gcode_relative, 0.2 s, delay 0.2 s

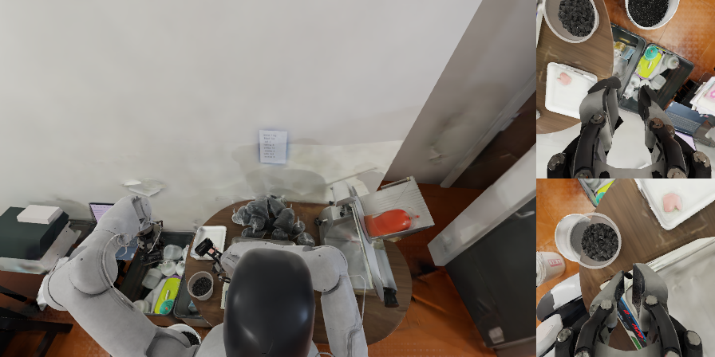R 364 227 228, 24 51 -83, 87 -48 -4, 8. L 349 460 297, -24 -12 -96, -46 89 0, 18. Camera -42 -8 1214, 69 4 -72, 8 -100 2

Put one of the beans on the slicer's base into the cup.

T1 G91 G1 X-6.8 Y6.7 Z0.8 A0.0 B-0.6 C2.1 S0.0
T2 G91 G1 X0.0 Y0.0 Z0.0 A0.0 B0.0 C0.0 S19.2
